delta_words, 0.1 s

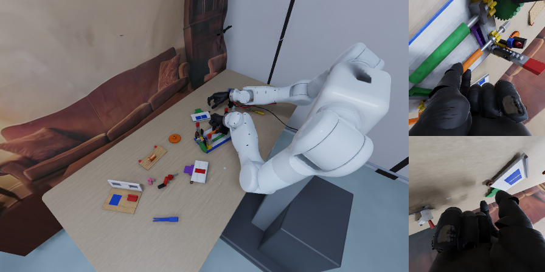R 48 799 982, -74 49 -47, 48 -11 -87, 30, tips 6 -129 190, 5 -168 192, -6 -136 119, 4 -135 105, 26 -135 103. L 68 803 756, 0 100 1, -60 -1 80, 12, tips 22 141 187, 22 164 183, -2 143 106, 14 142 90, 39 133 86. Camera 843, 0 75 67, 100 0 0

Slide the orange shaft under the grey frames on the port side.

R right 0 close 1t500500500 L left 2 away 3 tipaway 0 close 12t500500500i500500500l500500500
